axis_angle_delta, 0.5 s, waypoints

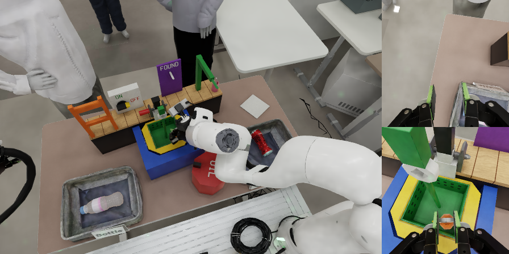R 506 -29 190, 63 31 -71, 44 -90 0, 26. L 456 501 335, 51 15 -85, 28 -96 0, 42. Camera 53 45 988, 48 -15 -86, -29 -96 0

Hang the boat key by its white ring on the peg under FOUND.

right position: 1.2 -2.5 9.1; rotation: -0.01 0.01 -1.00 8.6; gripper: 0.0
left position: 0.0 0.0 0.0; gripper: 4.2
